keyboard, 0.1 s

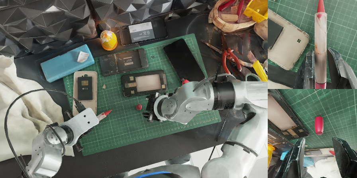R 36 756 79, -40 91 13, -26 3 -96, 37. L -132 782 28, 42 87 27, 55 0 -84, 15. Camera 822, 0 99 17, 100 0 0

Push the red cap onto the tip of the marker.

R> a2 f6 x1 L> x15
